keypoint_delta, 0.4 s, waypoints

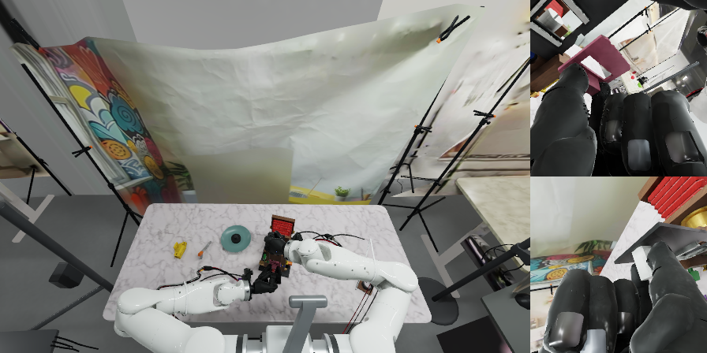R 53 963 522, 13 86 50, 97 -1 -24, 14, tips 25 -142 204, 33 -148 187, 12 -122 113, 25 -126 115, 25 -115 98. L 47 1053 432, 28 24 93, 96 -2 -28, 19, tips -10 152 188, 0 168 191, -9 130 109, -4 127 98, 8 126 85. Camera 1320, 0 73 69, 100 -1 0

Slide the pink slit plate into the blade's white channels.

R500500500513500496487500503t500500500r500500500l500500500 L557520537474503507510502495t500500500i500500500
